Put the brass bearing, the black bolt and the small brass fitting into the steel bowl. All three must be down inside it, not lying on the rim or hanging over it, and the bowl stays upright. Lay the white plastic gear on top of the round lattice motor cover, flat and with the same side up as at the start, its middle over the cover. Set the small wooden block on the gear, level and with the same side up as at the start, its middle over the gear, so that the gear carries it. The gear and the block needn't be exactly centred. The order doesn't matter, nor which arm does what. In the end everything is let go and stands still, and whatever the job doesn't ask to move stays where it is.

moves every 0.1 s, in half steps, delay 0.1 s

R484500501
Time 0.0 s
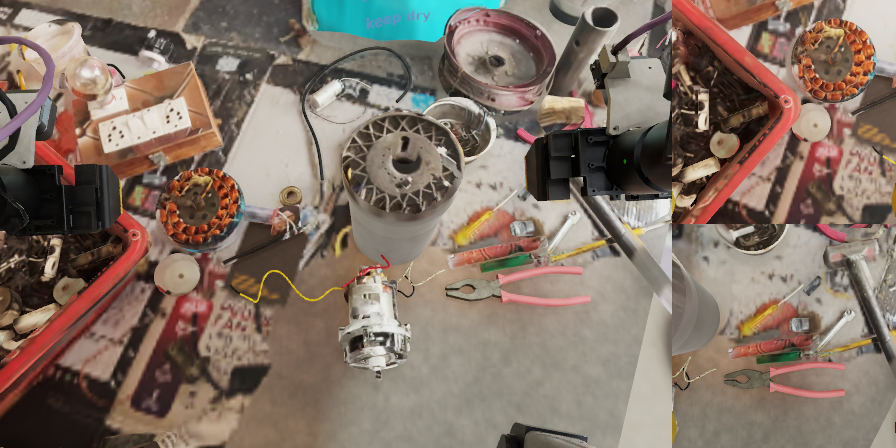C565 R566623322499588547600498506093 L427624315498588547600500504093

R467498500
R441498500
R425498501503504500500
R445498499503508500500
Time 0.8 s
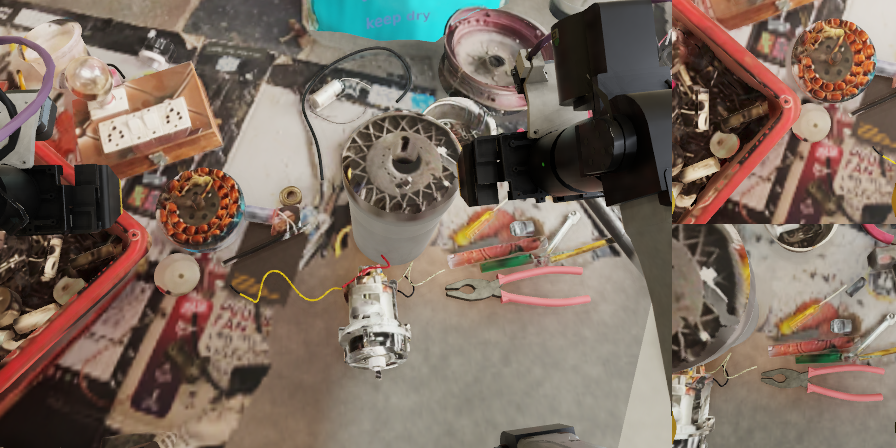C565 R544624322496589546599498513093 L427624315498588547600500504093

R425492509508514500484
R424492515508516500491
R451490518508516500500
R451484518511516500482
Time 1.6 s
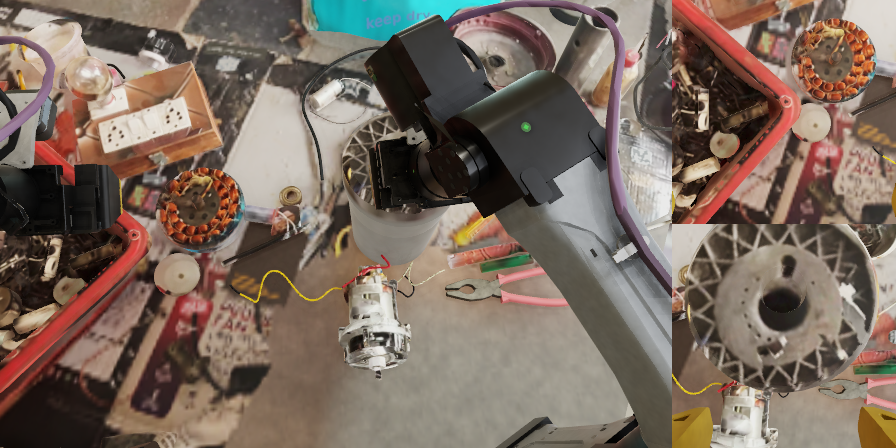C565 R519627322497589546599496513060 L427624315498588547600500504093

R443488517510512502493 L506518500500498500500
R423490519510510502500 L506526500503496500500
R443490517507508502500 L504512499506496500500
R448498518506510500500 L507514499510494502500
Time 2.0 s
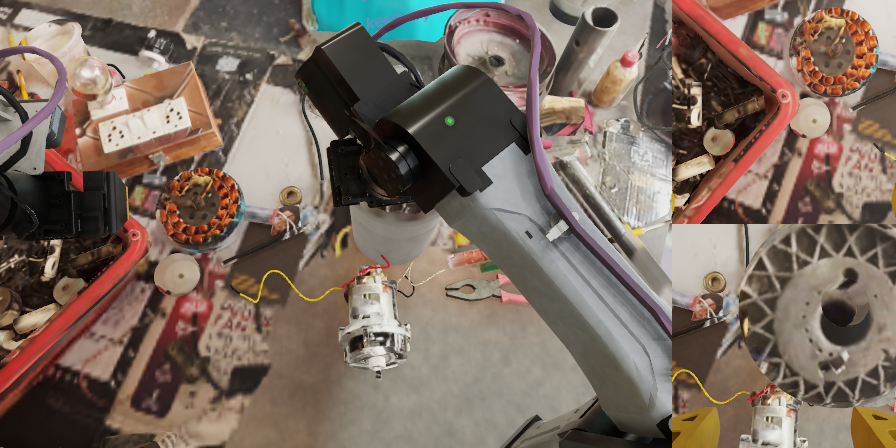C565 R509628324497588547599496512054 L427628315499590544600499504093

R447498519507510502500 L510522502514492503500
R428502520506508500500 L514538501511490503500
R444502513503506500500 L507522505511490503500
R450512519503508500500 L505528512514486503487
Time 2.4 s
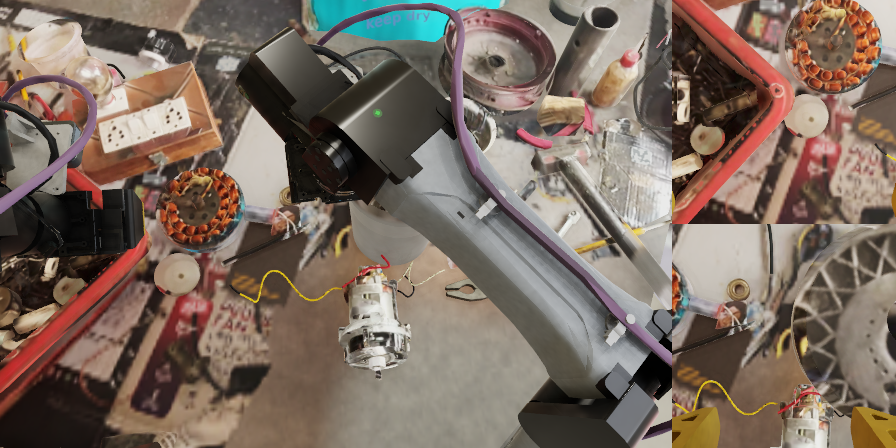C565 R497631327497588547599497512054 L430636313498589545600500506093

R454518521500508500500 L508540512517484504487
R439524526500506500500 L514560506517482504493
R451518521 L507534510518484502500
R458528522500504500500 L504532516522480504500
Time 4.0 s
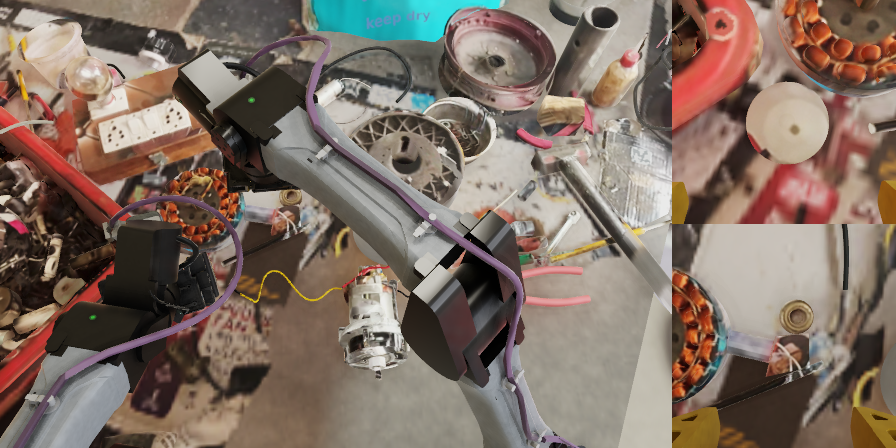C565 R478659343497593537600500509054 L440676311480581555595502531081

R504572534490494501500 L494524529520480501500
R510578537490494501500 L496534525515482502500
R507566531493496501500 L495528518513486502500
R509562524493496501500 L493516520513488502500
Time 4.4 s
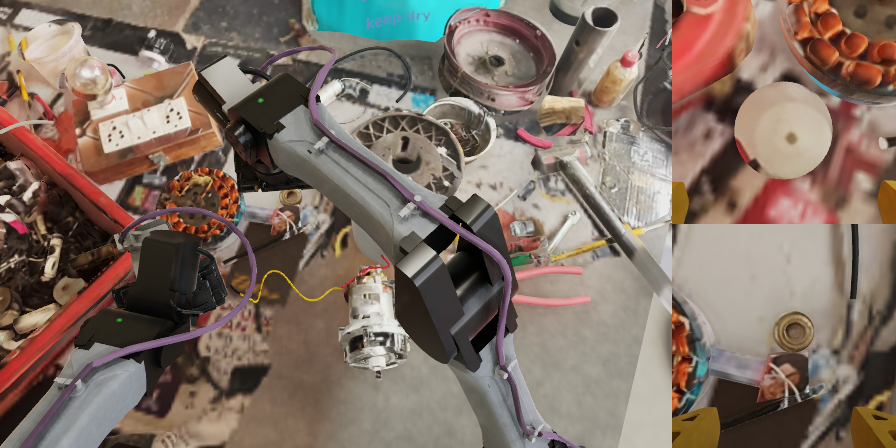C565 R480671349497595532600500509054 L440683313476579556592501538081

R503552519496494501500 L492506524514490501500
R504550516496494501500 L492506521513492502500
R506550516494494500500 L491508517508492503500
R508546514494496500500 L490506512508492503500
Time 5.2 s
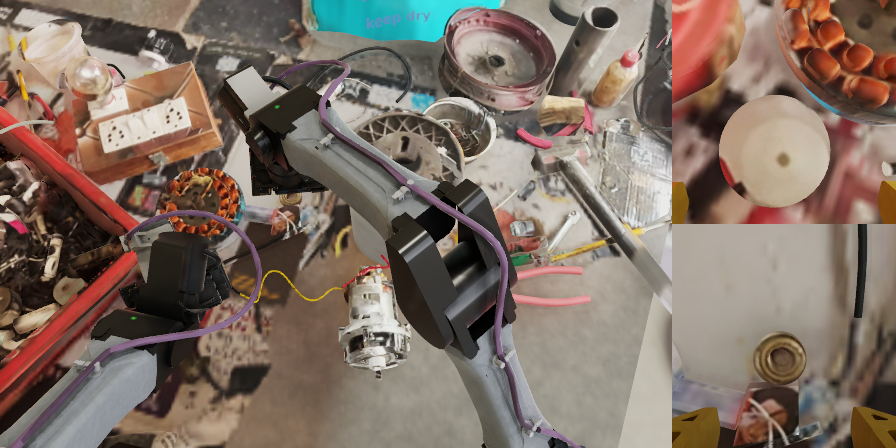C565 R481679352494595530599503510054 L440685317475576560592499540081

R501538504494498497500 L492500500503494503500
R501534504494498497500 L493502501503496503500
R504528502 L493502501
R504520502 L494502500
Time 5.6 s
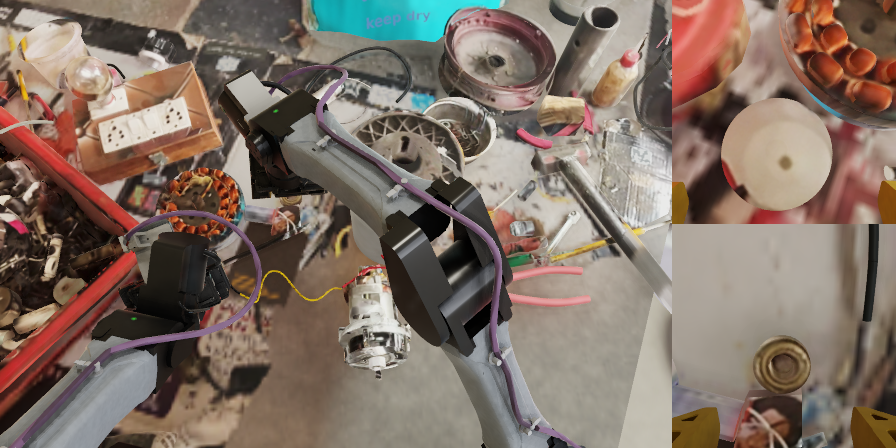C565 R481682353495596529599502511054 L440686317474575560591499541081

R504516504
R504516502
R504516502
R504514502
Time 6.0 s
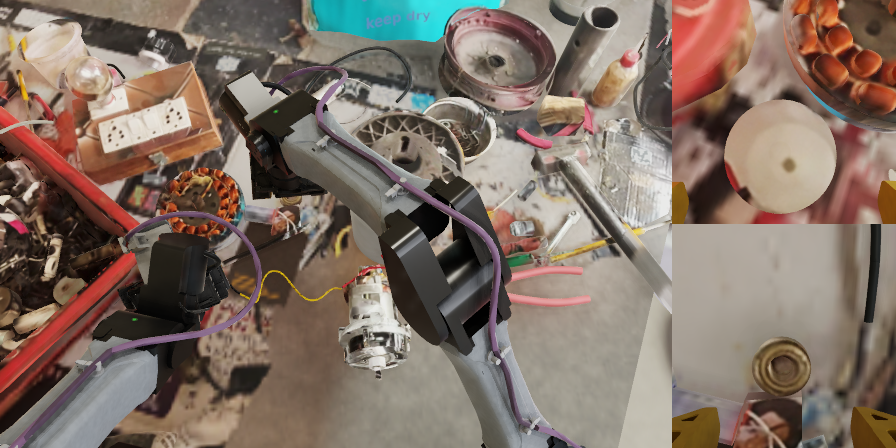C565 R481683353495596529599502511054 L439686317473575561591499542081

R503510500
R500504500
hold
hold
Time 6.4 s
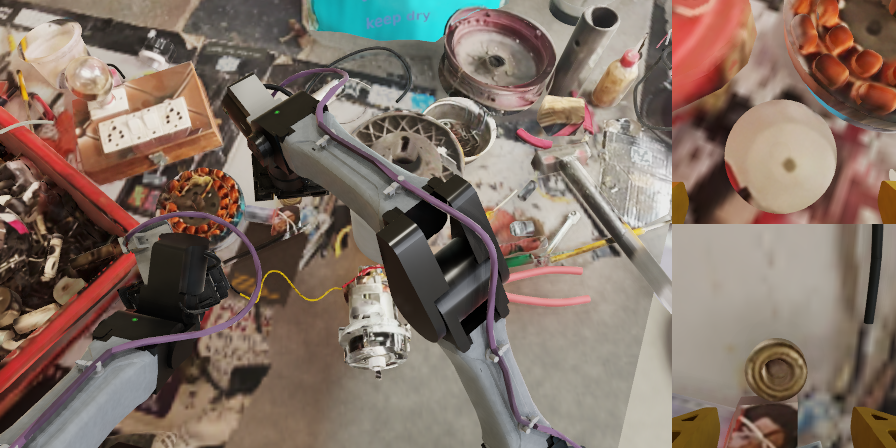C565 R481685353495596527599502511054 L439686317473575561591499542081

hold
R497512503501498501500 L497510506501500501500
R493524504501496501500 L494522508506498503500
R493536507 L491534514506498503500
R493542507501496501500 L489534518508498503500
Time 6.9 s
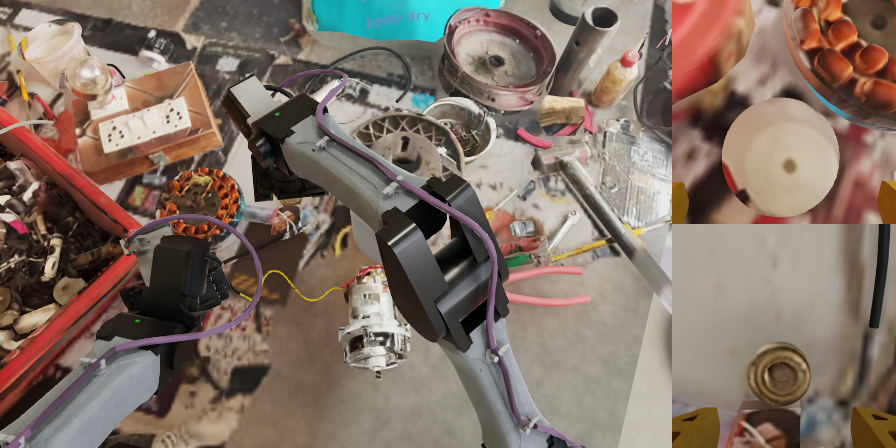C565 R481687354494596528599502513054 L439690316472575560591500542081

R493538507 L490522525511500503500
R494530505 L492510529513500502500
R494522508 L493504528510502502500
R495520507 L493502525508502503500
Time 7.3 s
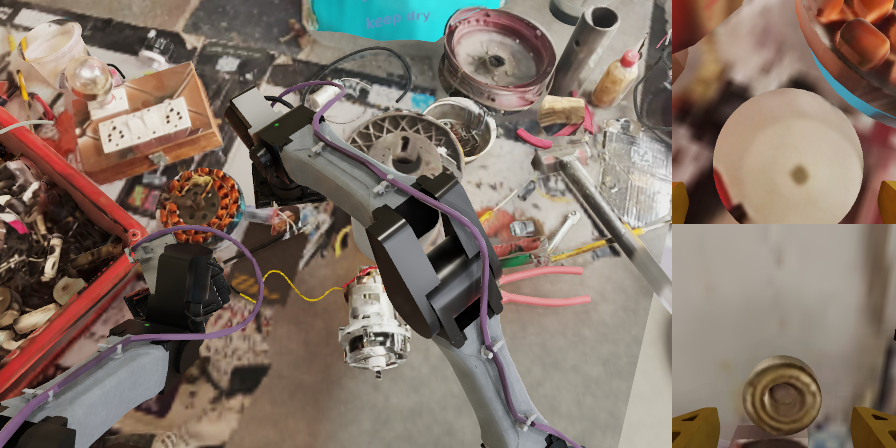C565 R480692354494596528599502514054 L437694319471573562590499544081

R497520506 L493506520506502503500
R498522504 L495510515
R500522503 L495512515
R501518501 L495508513
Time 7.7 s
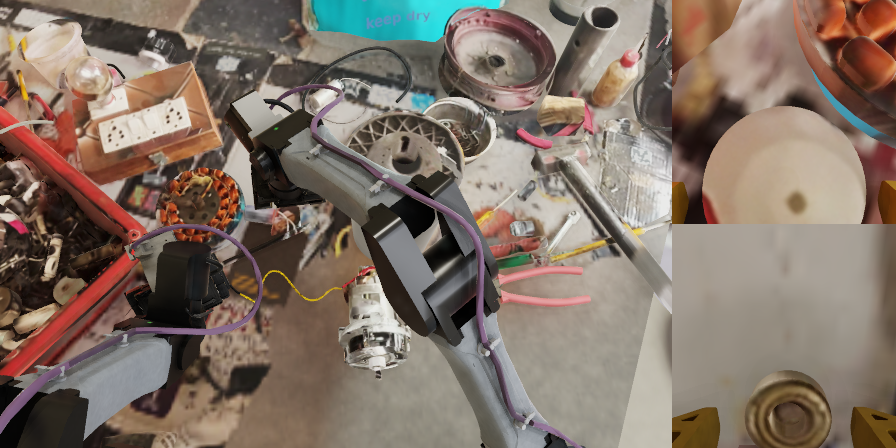C565 R479695355493596528599503514054 L437695321470571564590498544081

R503512500 L497506506
R503508500 L499508501496504501500
R501506499 L500508500496504501500
R501506499 L500508500496504501500
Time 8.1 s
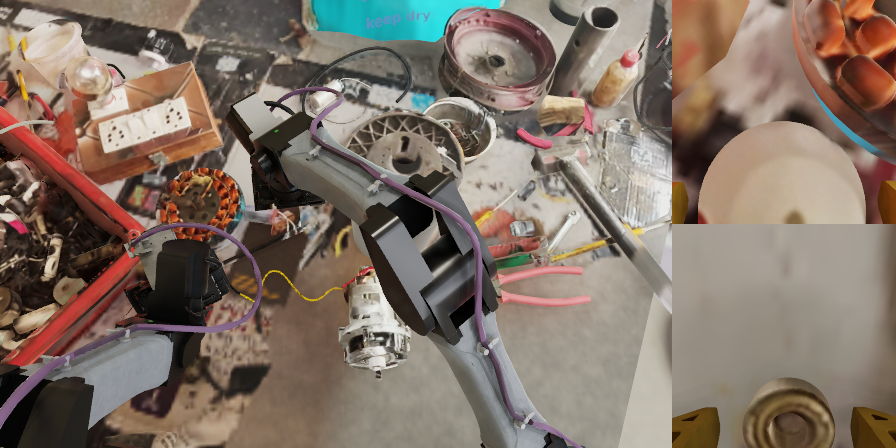C565 R479695355493596529599503514054 L436695322469570564589498545081

R503506497 L501508499494504500500
R503506497 L500508497494504500500
R501504499 L503506497494504500500
R503504497 L503506497
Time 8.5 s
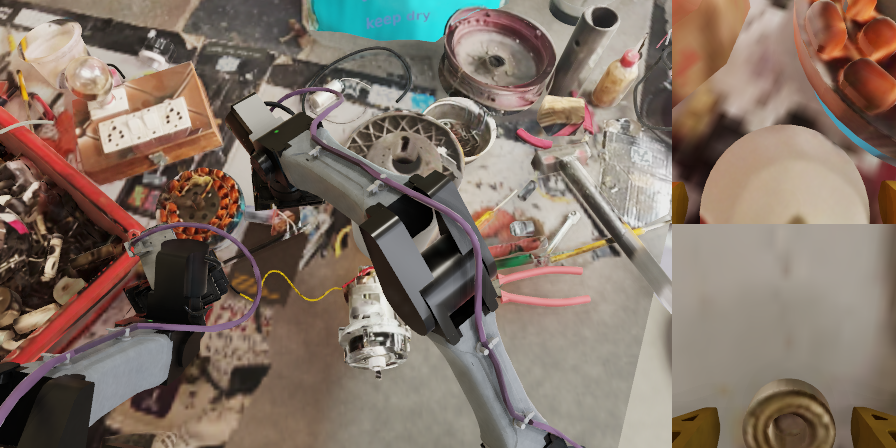C565 R479696355493596529599503514054 L436695322469570564590499544081

R501504499 L504506496
R503504497 L504506496
R501504499 L503506497
R501504499 L503506497
R503504497 L503506497
R503504497 L502506496
R501504499 L500506494
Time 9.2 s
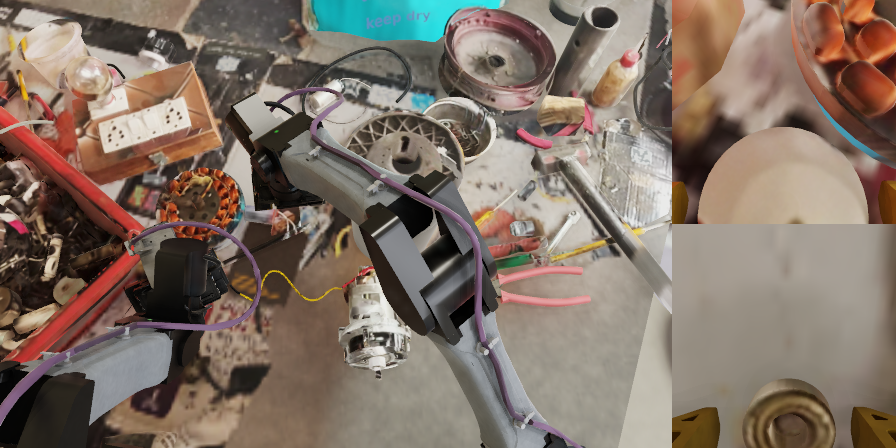C565 R479696355493596529599503514054 L436695322469570565590499544081

R501504499 L500506494
R503504497499498499468 L500506494497502500473
R501504499500498500468 L500506494497502500473
R500504497499498501483 L500506494497500500485
R500504497499500501485 L500504494497500500486
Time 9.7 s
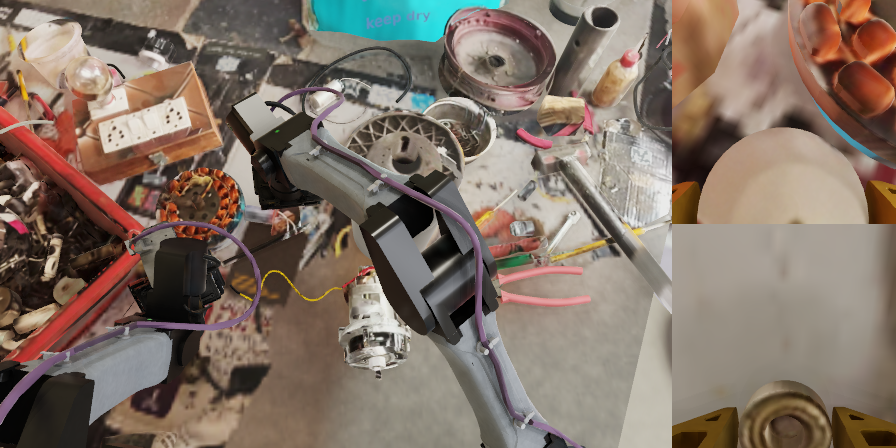C565 R479696356493596529599503515037 L436695323470570565590499543069

R500504497499500501485 L500506494497500500486
R503504497497500500485 L500504494
R501486499 L503492486
R501470499 L508480476
R500438508504500502490 L513452467499502499490
R499406520510498505490 L516428458499504499490
R495368542521498508490 L524392476504512496490
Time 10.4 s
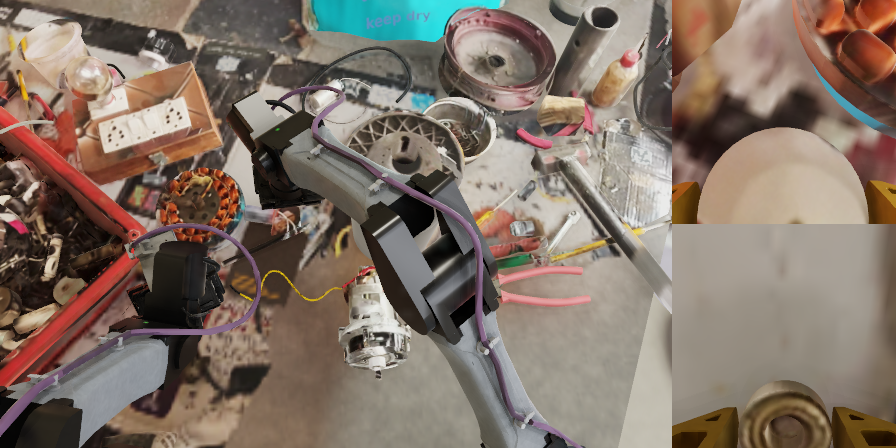C565 R480694356493596528599503515037 L437693317472574561592501540069

R496340561531496513490 L529370493507516496490
R499360550529498511490 L521396505507512496490
R509352557535498511490 L539400510506520497490
R514336566541498512490 L556400511502526496490
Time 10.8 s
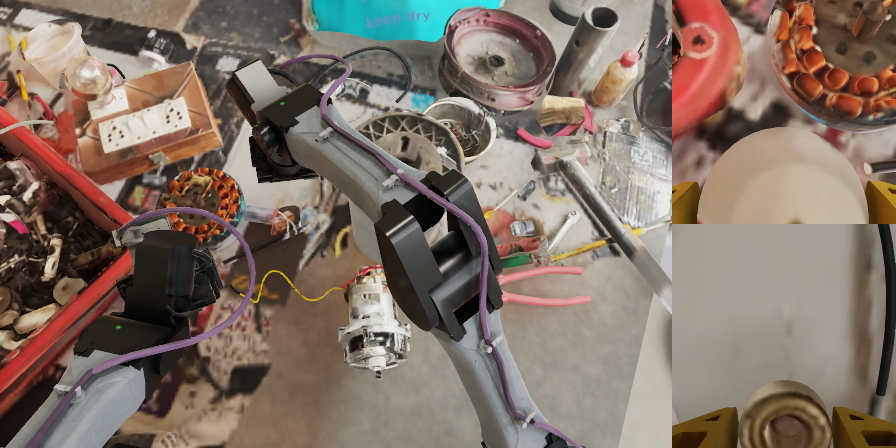C565 R479684363489593535598506516037 L441678316479575563594498534069

R509346560538498512490 L550410516507522496490
R505360547534500510490 L530424518513512496490
R520354555538498512490 L539424516513514496490
R531338572545498516490 L564398523512524495490
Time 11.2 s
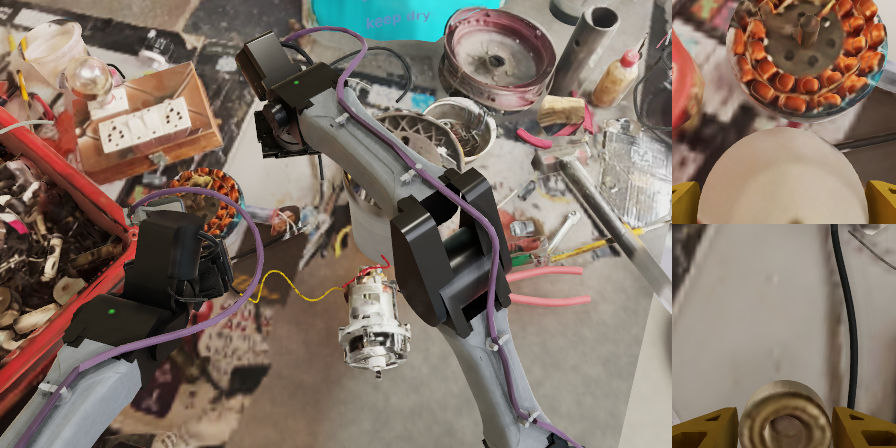C565 R481676369486590542598507518037 L447672316486578561597499524069

R527342568543498515490 L561394531517522492490
R515348554539500516490 L536420527517512495490
R513352550539498516490 L530444515511510498490
R520354552540496517490 L543434517510516496490
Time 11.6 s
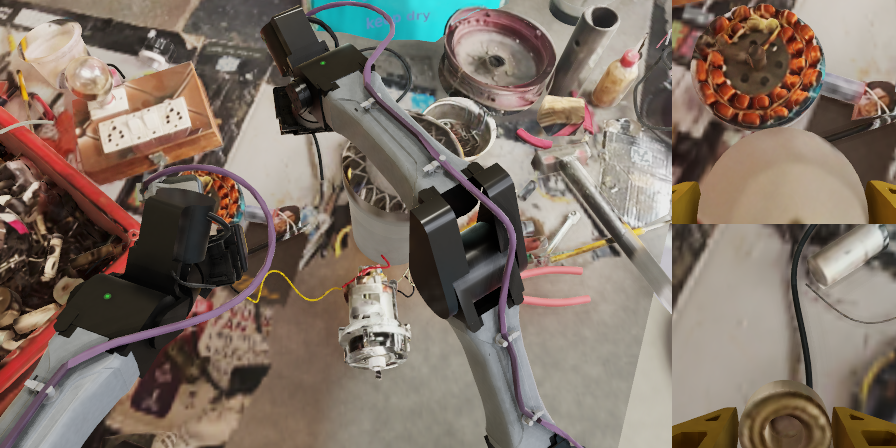C565 R487670377485586549598507518037 L454662319494577564599496514069

R515364543536496516490 L541428524514514495490
R529358552539498519490 L548414529517516492490
R522368542535498517490 L536432521516512494490
R532370544533496516490 L550424525516516494490
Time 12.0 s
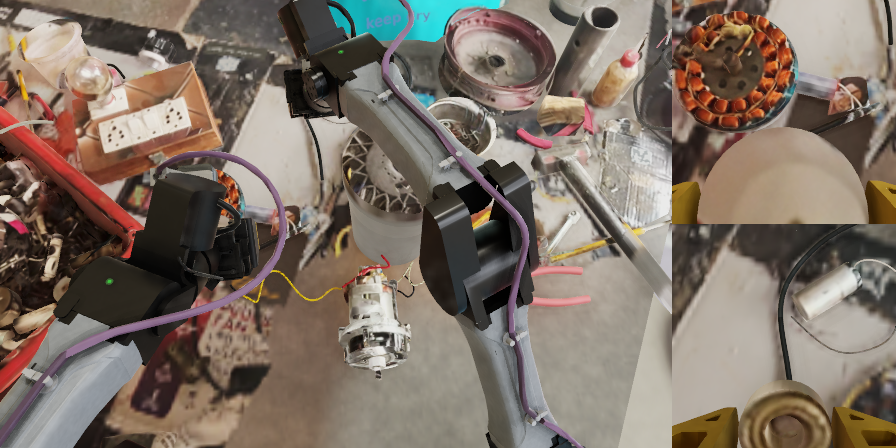C565 R492665383483582555598508519037 L461656320501578563600495505069

R545374546533496516490 L558416528516520494490
R557372551535496514490 L569406531517522495490
R545374543535498514490 L555418528519518494490
R549382536531498513490 L556422525517518495490
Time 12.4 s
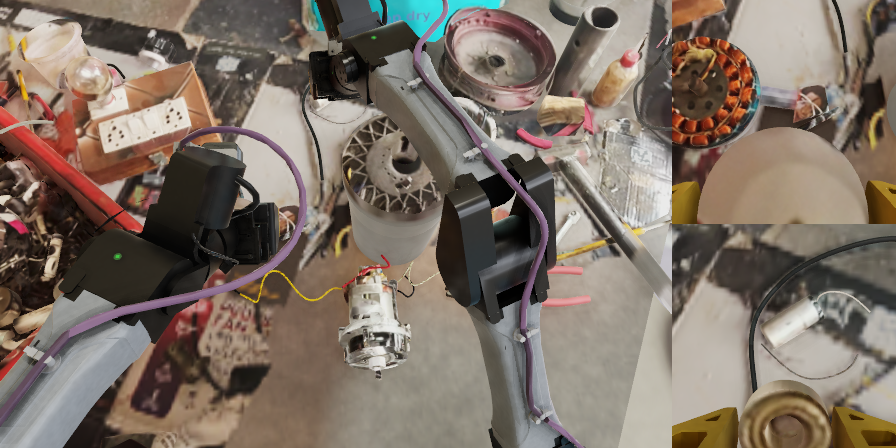C565 R503661390482578559598509518037 L469648323509577563600494494069

R551396529526496511490 L558422525516518494490
R561406528524496508490 L574412530516522494490
R546408520522496507490 L558422525517516492490
R555418515521498505490 L560426524519516494490
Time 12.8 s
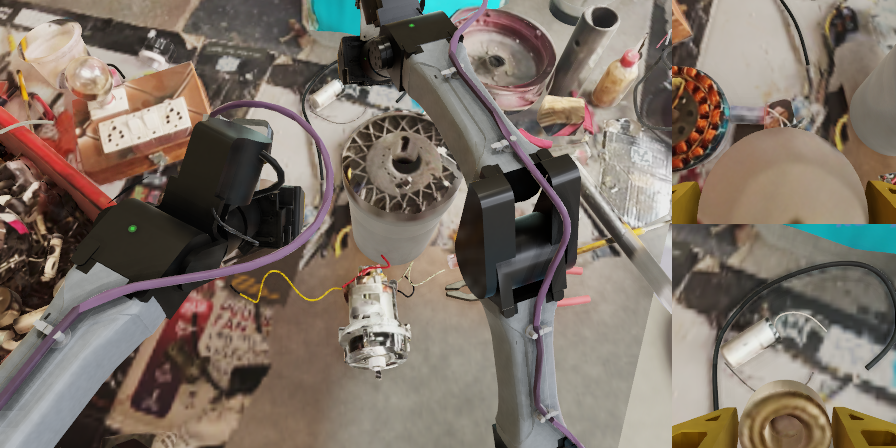C565 R511660394481577560598510517037 L477642326515577562599493485069

R553428508518496505490 L564430525520518492490
R562438505514496503490 L579422533522520491490
R545428508517496504490 L565428530522516491490
R548434502515498502490 L567430531526514487490
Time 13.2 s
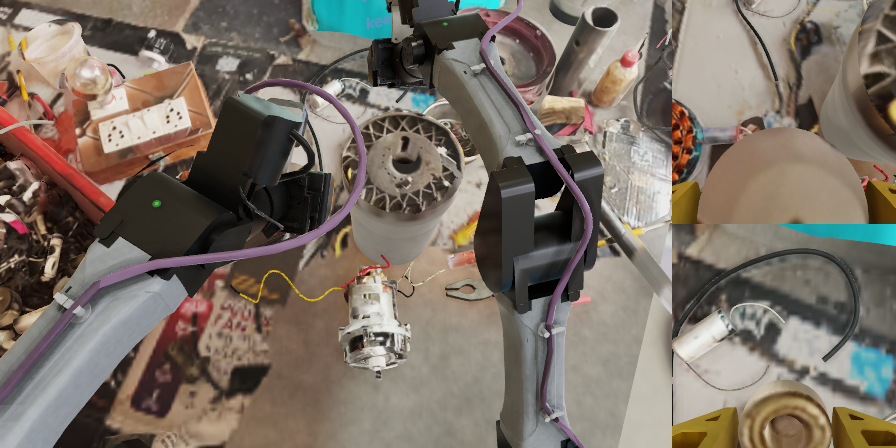C565 R522664395483579558598510516037 L486638328521576562597494476069

R546448493511498500490 L574432533532516484490
R554460488507498499490 L589428541536518480490
R537448496511498500490 L577424543536514480490
R543452493510500499490 L581422547536512480490
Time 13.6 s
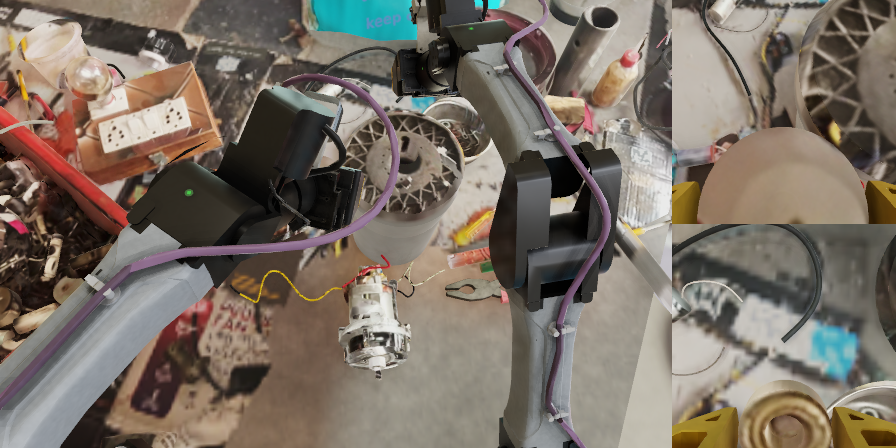C565 R533671393485584553599509513037 L496637330527574562594494466069

R542458489507500496490 L588422552536512480490
R545472484504500496490 L601424554535516482490
R536460492507500496490 L583430546533512483490
R536468492506500495490 L576440544528510486490
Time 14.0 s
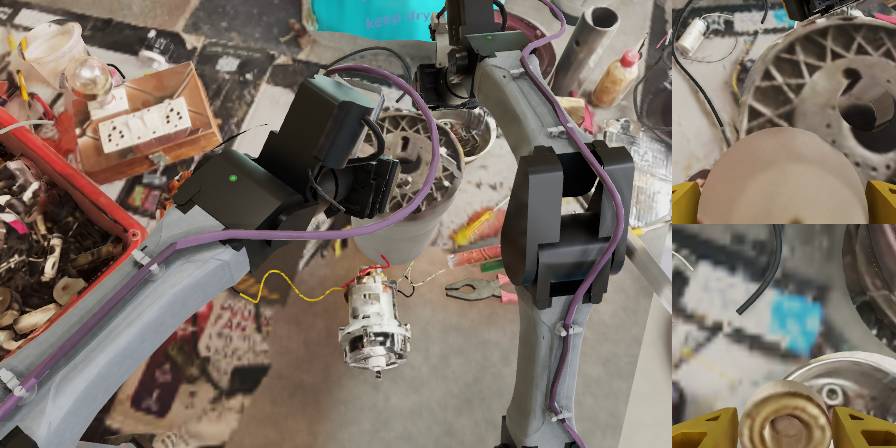C565 R541678389489587547599507511037 L507637335533571563591495458069

R536474492506500495490 L575446543523510490490
R537490487502500493490 L580450546520510490490
R530482494503500494490 L566454537520508490490
R522476507509502495490 L547466525516506491490
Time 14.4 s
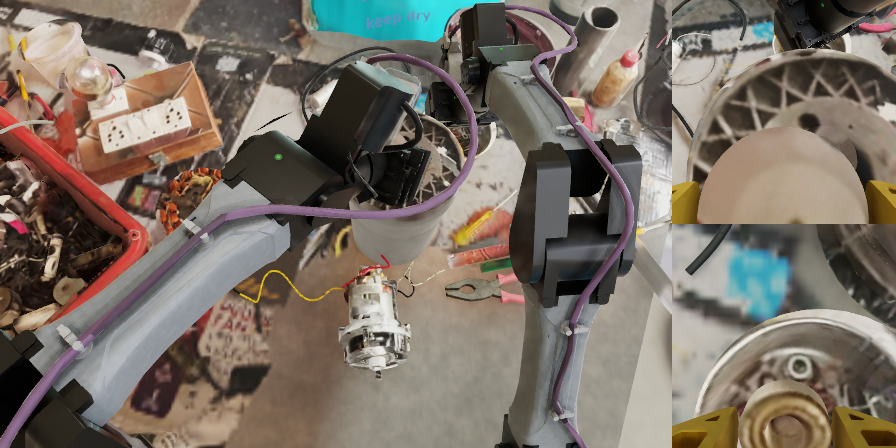C565 R546683386491590542599505510037 L514638339535571561589497454069

R512482510509500495490 L536466519514504492490
R507492507506500495490 L535468520513504493490
R508492512506500495490 L533474518512504495490
R508494514506502495490 L529480514509504495490
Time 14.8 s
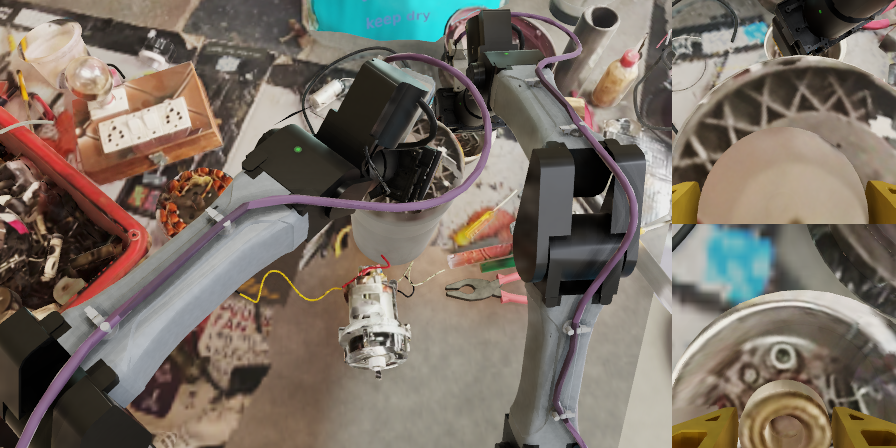C565 R548685385491591541599505510037 L518640341535571561587498451069

R508494514506502495490 L524480511509504495490
R508498514506502495490 L521486508507504496490
R508498514506502495490 L520490507506502497490
R507500513506502495490 L520494507504502496490
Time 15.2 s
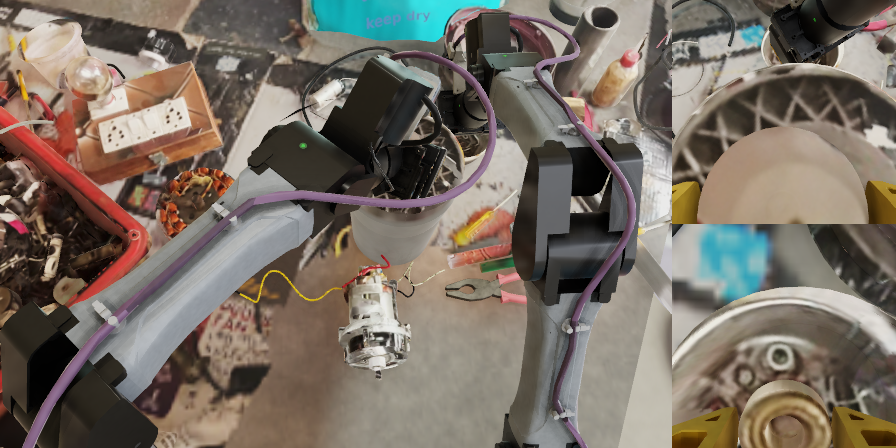C565 R548687385492591540599504510037 L518640342536571560587499450069

R507502513503502494490 L520500507503504497490
R507500513503502494490 L518502505
R505496514504502496490 L518502505
R504494513504502496490 L518502505
